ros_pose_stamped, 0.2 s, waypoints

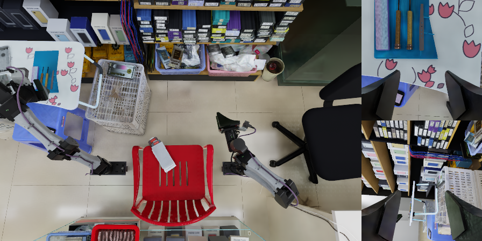R 267 -234 669, 98 19 0, 2 -13 -99, 69. L 360 652 772, 77 4 -64, 5 -100 0, 69. Camera -16 -5 1738, 23 -2 -97, 0 -100 2
right_pose: {position: {x: 0.2668, y: -0.2344, z: 0.6693}, orientation: {x: -0.574, y: 0.414, z: -0.486, w: 0.514}}
right_gripper: {position: 0.0688}
left_pose: {position: {x: 0.3602, y: 0.6523, z: 0.7724}, orientation: {x: -0.906, y: -0.020, z: -0.423, w: 0.011}}
left_gripper: {position: 0.0691}

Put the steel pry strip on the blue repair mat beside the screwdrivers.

finished: true
